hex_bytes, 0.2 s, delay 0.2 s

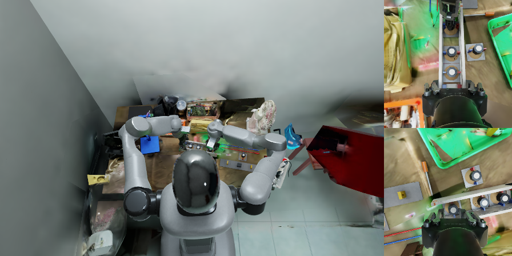R 101 1467 656, -5 100 2, -92 -5 40, 38. L -65 1476 691, 26 96 -5, -20 0 -98, 65. Camera 1502, -2 87 49, 100 2 0

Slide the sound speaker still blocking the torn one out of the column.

7E57A080582E7FD8B3A52800800800800800800C3F
